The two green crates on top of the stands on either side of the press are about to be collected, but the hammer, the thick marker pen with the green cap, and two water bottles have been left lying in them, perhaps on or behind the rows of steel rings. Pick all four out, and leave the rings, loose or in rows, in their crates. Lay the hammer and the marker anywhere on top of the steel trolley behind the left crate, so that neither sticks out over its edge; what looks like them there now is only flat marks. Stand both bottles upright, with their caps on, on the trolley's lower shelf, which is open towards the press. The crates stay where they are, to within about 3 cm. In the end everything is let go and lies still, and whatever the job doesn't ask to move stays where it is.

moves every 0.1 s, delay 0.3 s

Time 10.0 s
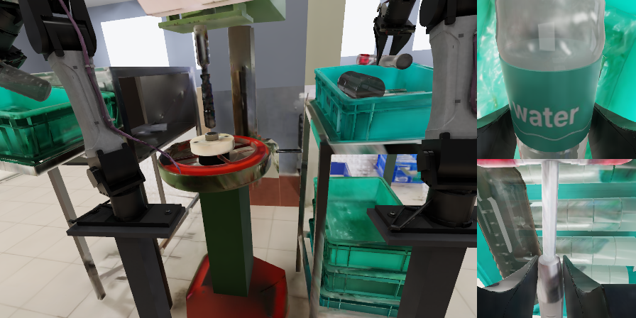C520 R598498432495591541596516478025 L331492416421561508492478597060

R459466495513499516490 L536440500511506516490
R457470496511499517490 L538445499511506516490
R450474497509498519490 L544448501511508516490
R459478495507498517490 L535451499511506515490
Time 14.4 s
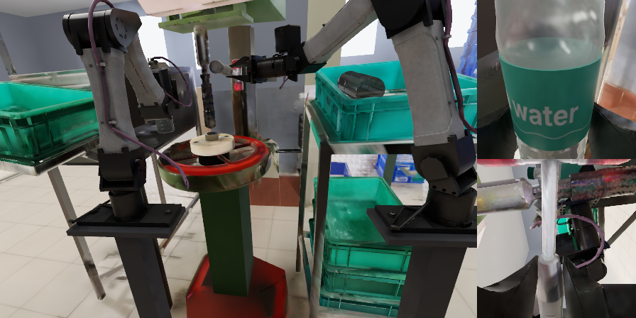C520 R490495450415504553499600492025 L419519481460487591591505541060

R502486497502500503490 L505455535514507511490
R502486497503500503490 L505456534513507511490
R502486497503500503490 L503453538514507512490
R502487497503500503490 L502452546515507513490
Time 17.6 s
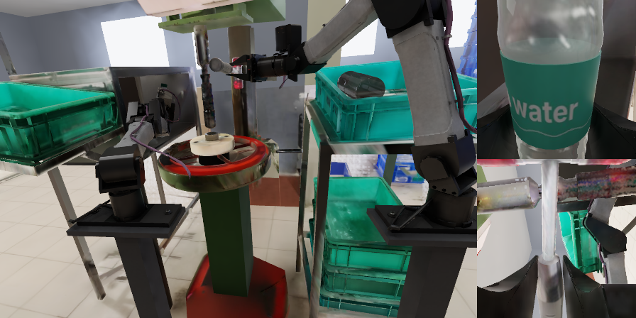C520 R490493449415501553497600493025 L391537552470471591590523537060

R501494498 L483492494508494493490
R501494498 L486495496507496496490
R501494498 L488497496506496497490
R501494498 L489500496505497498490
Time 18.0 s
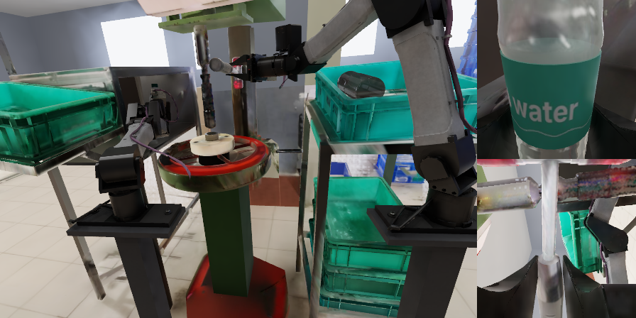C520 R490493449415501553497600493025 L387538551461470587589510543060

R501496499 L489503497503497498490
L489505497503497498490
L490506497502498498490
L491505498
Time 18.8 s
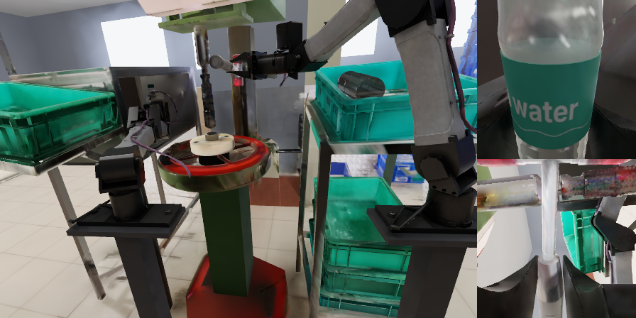C520 R490491449415500553496600494025 L385538550456467584588503547060

L491505498
L491505498
L491505498
L492505498
L493505499
L494505499
L494505499
L494504499
L494505499
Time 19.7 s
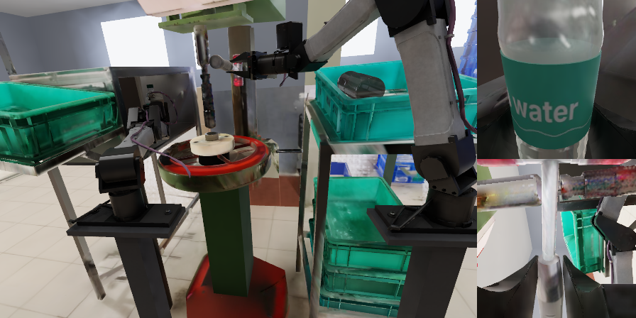C520 R490491449415500553496600494025 L384538549456467583588502547060

L494505499
L494505499
L494504499
L494504499
L495504499
L495504499
L495505499
L495504499
L495504499
L495505499
L495504499
L495504499499499501527
L495504499499499501527
L495504499499499501521
L500496500
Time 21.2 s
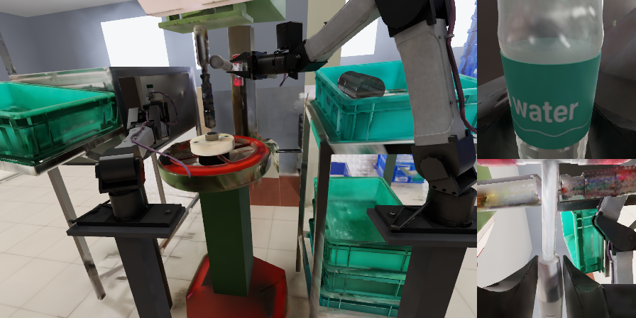C520 R490491449415500553496600494025 L384538549456466583588502547063

L505490501
L507488502
L507488502
L509481499503500501500
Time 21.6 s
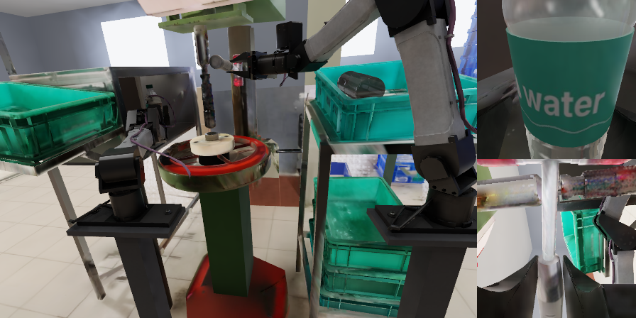C520 R490491449415500553496600494025 L381542548455468583587503549086

L510474496504500501500
L512470492504501501500
L514458491505501501500
L515445489506501501500
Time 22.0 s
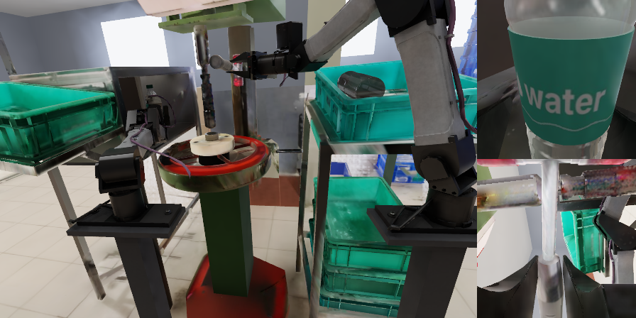C520 R490491449415500553496600494025 L381543548455469583587503549086

L516444488505501501500
L517446485504500500500
L518448483504500499500
L520448478503500499500
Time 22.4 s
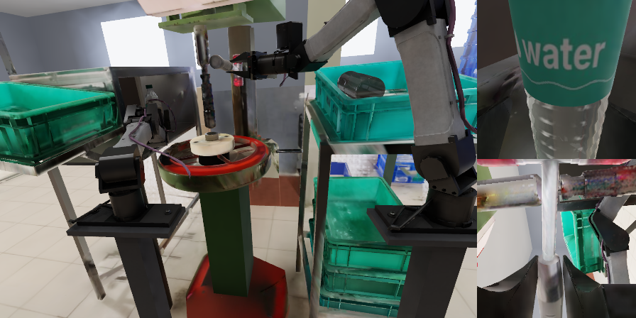C520 R490491449415500553496600494025 L382547545455472585588504548086

L523449474502500498500
L528449469501501497500
L533450466501502496500
L535452466502503495500
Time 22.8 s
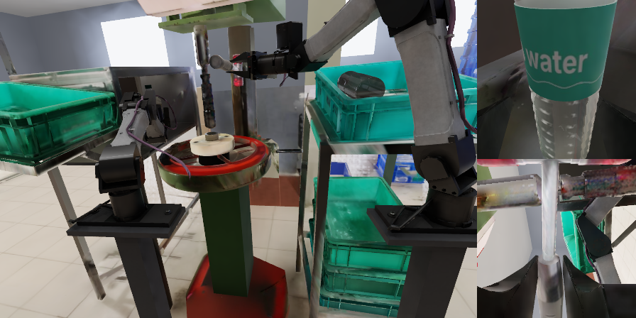C520 R490491449415500553496600494025 L384545538454477586587505549086

L539454467503505492500
L540457467503506490500
L541459466503507489500
L534462476504506491500
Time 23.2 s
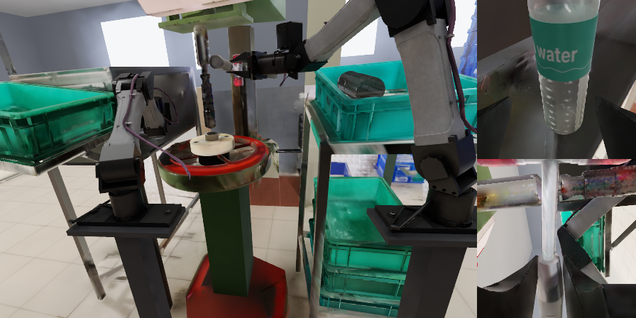C520 R490491449415500553496600494025 L390541527453485587587505548086

L533462475504507489500
L535465470502508487500
L538463466502510485500
L541455466505511484488
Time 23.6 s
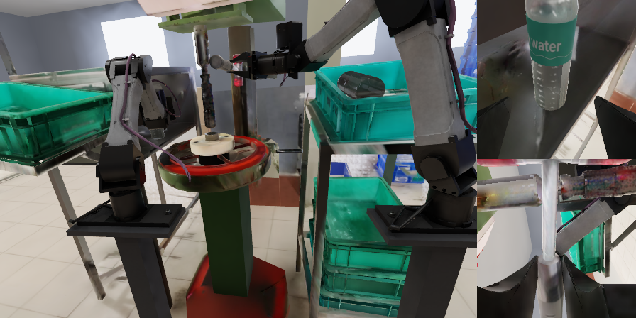C520 R490491449415500553496600494025 L398536518455492589589497545086

L542455466505513482488
L540462469504513483492
L540464469504513483500
L542466467504514482500
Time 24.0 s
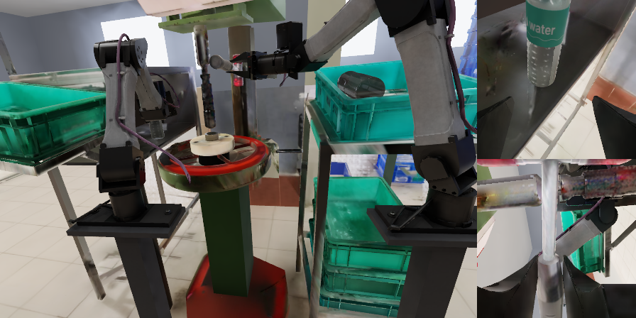C520 R490491449415500553496600494025 L406532506460504591590485540076

L540467469504513483500
L541465468504514482500
L542467466503514482500
L539470468503513483500
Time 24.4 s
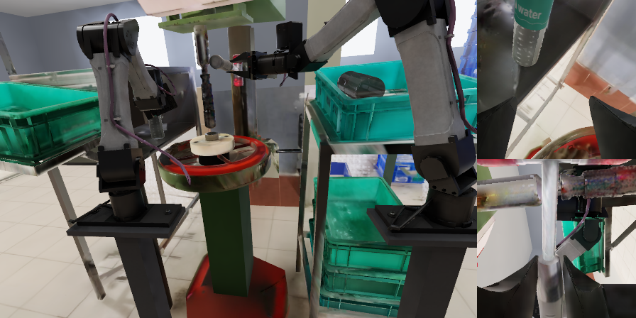C520 R490491449415500553496600494025 L414527497468512594589470534075

L540469467504514482500
L541471464503514481500
L539474466502513483500
L540471465503514483500
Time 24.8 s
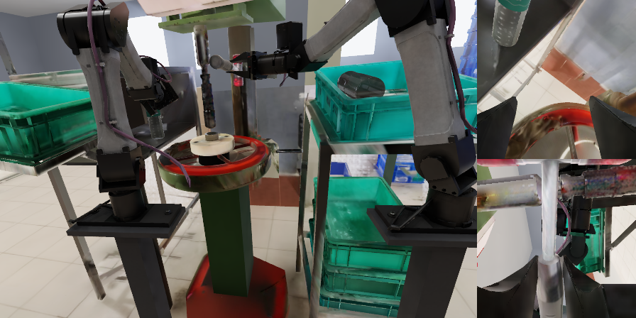C520 R490491449415500553496600494025 L420523489477517596586458528075

L541472463502514482500
L538476465502513483500
L539474464503514482500
L540476462501514481500
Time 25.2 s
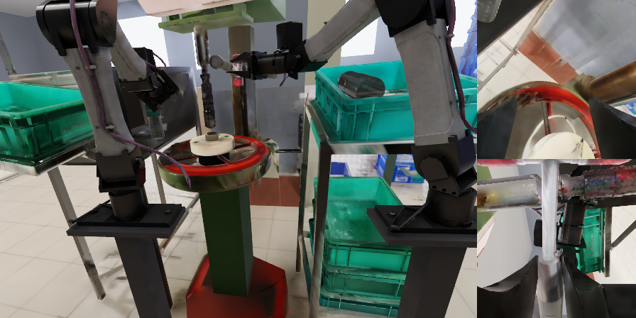C520 R490491449415500553496600494025 L428519480489522597580444522075

L539479464501513483500
L540476463502514482500
L541478461500514481500
L538481463500513483500
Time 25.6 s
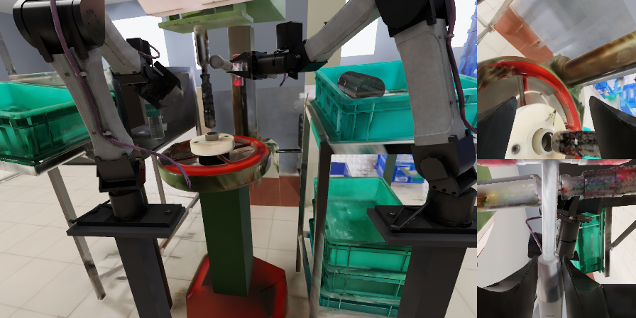C520 R490491449415500553496600494025 L436514471501524597571431517075

L539479463501513482500
L540480461500514482500
L538483463499513483500
L538481463499513483500
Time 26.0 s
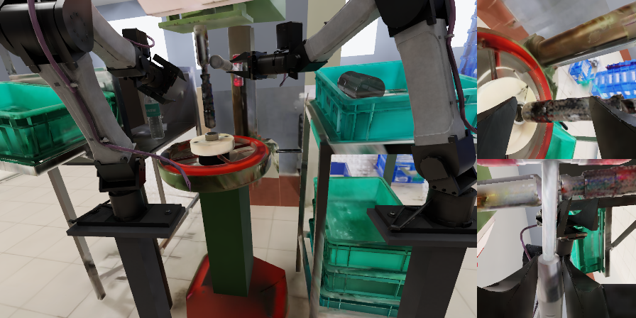C520 R490491449415500553496600494025 L445508462513524596559420512075

L539482461498514482500
L536483463499513483500
L536482462499513482500
L537483460498513482500
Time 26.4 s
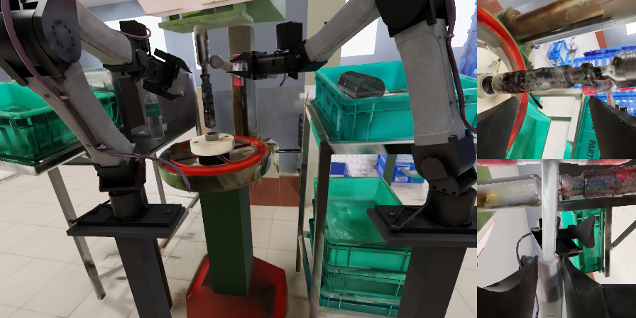C520 R490491449415500553496600494025 L454504453526523594547412509075

L534485463497513483500
L531485465498512484500
L527488468497511486500
L525491470497510488500
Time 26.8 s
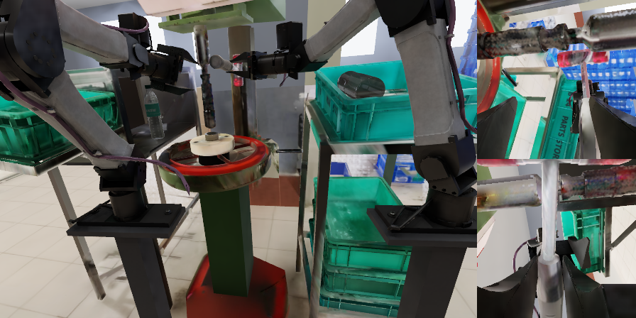C520 R490491449415500553496600494025 L465498443540519590531405506075

L521491473498509490500
L517493476499508491500
L515495478499507493500
L514496480499507494500
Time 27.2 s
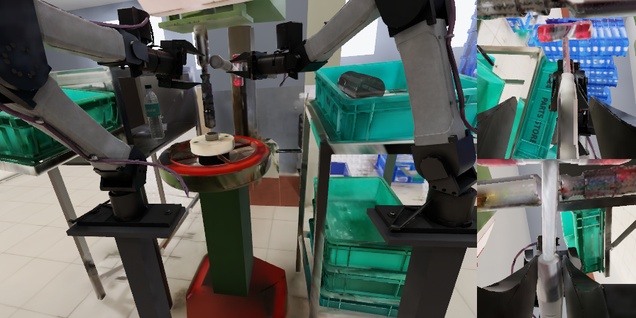C520 R490491449415500553496600494025 L471495438547516587521402507075

L513496480500507494500
L512496481500506495500
L513495480500506495500
L512495481501506495500
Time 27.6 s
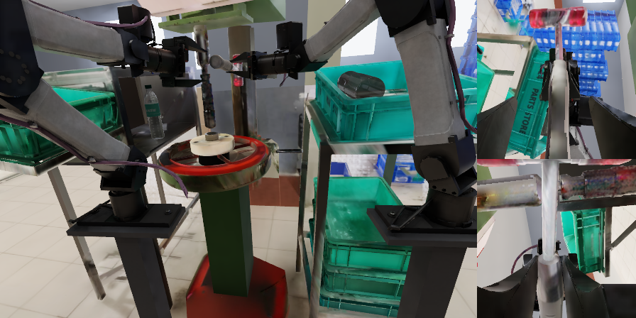C520 R490491449415500553496600494025 L474493435551515585515401508075

L508496484501505496500
L506498487501504497500
L506498488501504498500
L506498488502504498500
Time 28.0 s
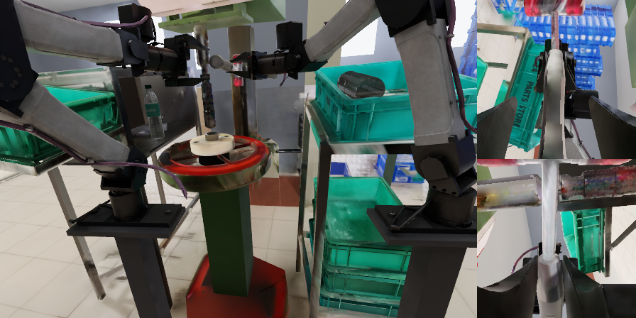C520 R490491449415500553496600494025 L476492433554513583511401509075

L506498488502504499500
L506499488502504499500
L506498488502504499500
L506498488502504499500
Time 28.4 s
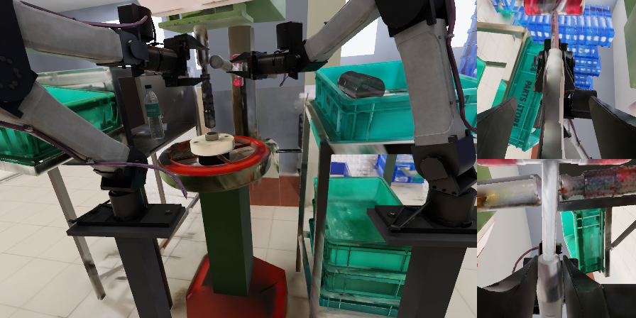C520 R490491449415500553496600494025 L476492433554513583510401509075

L506498488502504499500
L506498488502504499500
L506498488502504499500
L504499490502503499500
L503499493
L502500497
L502499498
L501500498
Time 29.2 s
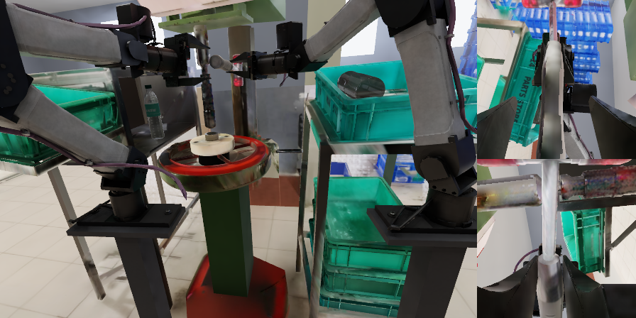C520 R490491449415500553496600494025 L477492430556512582510401508075

hold
hold
L501499499
L501499499
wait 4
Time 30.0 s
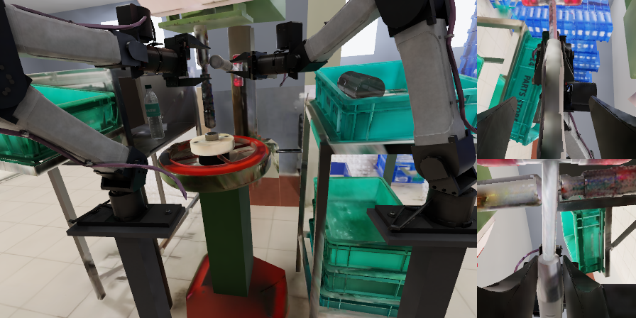C520 R490491449415500553496600494025 L478492430556511582509401507075

L510502504500502500500
L517504509500503500500
L515505510
L512509513
L510504513
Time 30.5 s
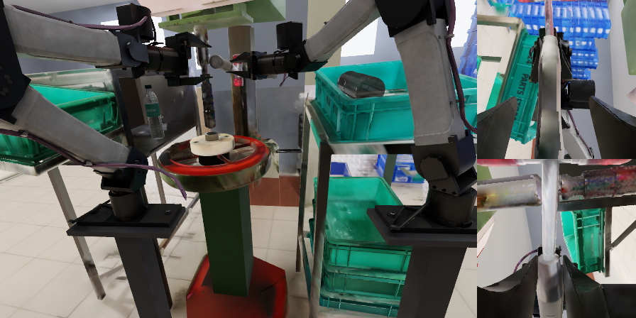C520 R490491449415500553496600494025 L481490429560508580509400504075

L509501512
L505500511499497500500
L503497511500497500500
L503495510501497499500
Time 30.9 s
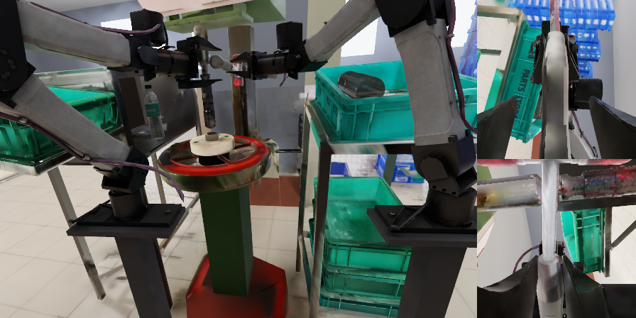C520 R490491449415500553496600494025 L486494432562511578510401507075

L505493509501497499500
L505493509501496500500
L505492510501496500500
L502489510502496499500
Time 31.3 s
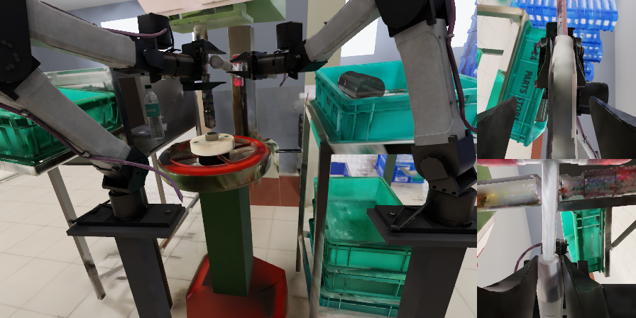C520 R490491449415500553496600494025 L488496434562513577510401508075

L500486509503496499500
L498485507504497499500
L498485506503497499460
L498485506503497499460
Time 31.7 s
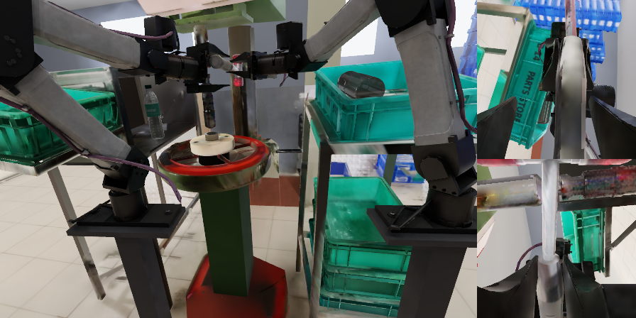C520 R490491449415500553496600494025 L491498435562515577511401510075

L498486506503497499460
R500497500 L498494505501497500472
R501497500 L498496505500497501479
R501497500 L497497505500497501479
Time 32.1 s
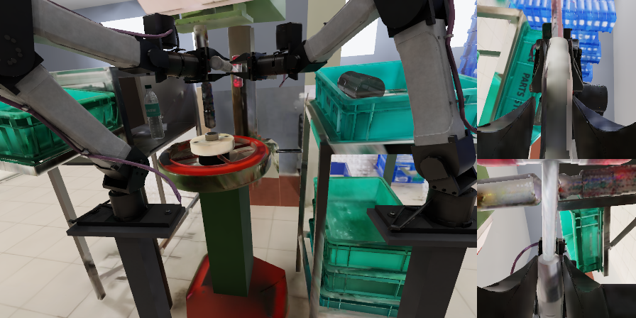C520 R490492449415501552497600494025 L491495435562511578509401508033

R501497500 L498497505500497501479
R500497500 L498497505
R501497500 L498497505
R501497501 L498496505
R501497501 L497497505
R500497500 L498496505
R500497500 L498497505
R501497500 L497496505
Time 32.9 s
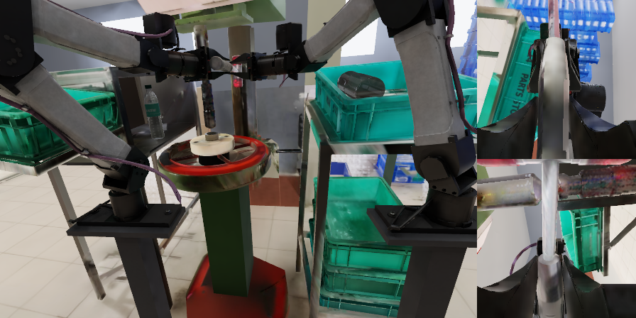C520 R490492449415501552497600494025 L491495435561511578509401507030

R501497501 L497497505
R501497501 L498497505
R501497500 L498497505
R500497500 L497497505
R500497500 L497497505
R501497501 L498497505
R501497501 L497496505
R501497500 L497497505
R500497500 L498497505
R500497500 L497496505
R501497501 L497497505
R501497501 L498497505
R501497501 L497497505
R500497500 L497497505
R500497500 L498497505
R501497500 L497497505
R501497501 L497497505
R501497501 L497497505
R500507501497500498490 L497485504504498499490
R499517501494500496490 L497472503508498496490
R499516501495500497540 L497473503508498496490
R499514501496500497540 L497473503508498497490
R499513501497500497540 L497472502509498497490
R499513501497500497512 L496469500510499496490
R499514501498500497507 L497467499510499496490
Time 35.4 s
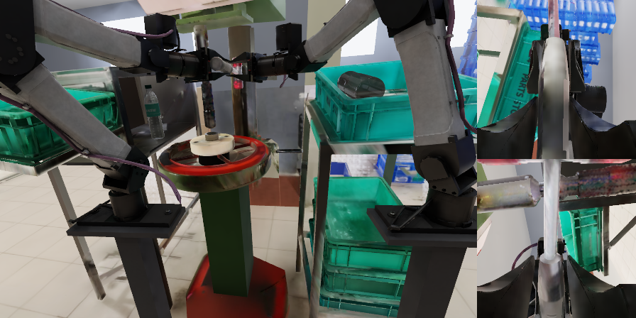C520 R490493449415502553497600492048 L491496436561513578509401509030

R499514501498500496500 L497467498510499496490
R499514501498500496500 L497467498510499496490
R499514501498500496500 L497467498510499496490
R510509494499500497500 L497472498509500497490
